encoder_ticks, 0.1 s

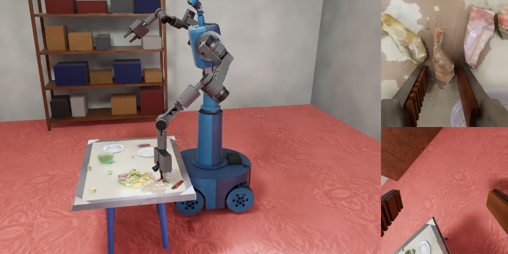R joints 39 23 -115 -109 -75 -87, 546 -412 611, 78 -2 -63, -43 -74 -51, 68. L joints 35 32 -64 -84 44 -29, 337 600 14, 0 0 -100, 36 -93 0, 24. Base. Camera 354 2170 865, -9 -93 -34, -100 10 0
2492,2309,736,810,1192,1056,68,2443,2411,1323,1093,2552,1716,24,0,0,2048

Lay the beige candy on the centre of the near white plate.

2492,2309,736,810,1192,1056,68,2443,2416,1330,1091,2552,1719,21,0,0,2048
